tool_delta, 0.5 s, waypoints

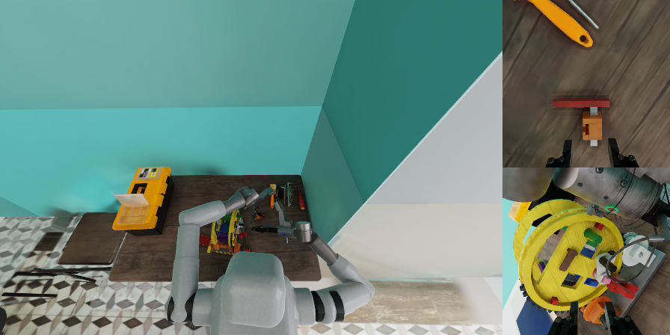R 11 984 396, -86 45 24, 51 74 44, 29. L 29 1115 553, 20 97 14, 59 -1 -81, 40. Camera 1192, -1 77 64, 100 1 0

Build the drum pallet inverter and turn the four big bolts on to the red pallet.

R500500500500500500501 L501502551500503503501
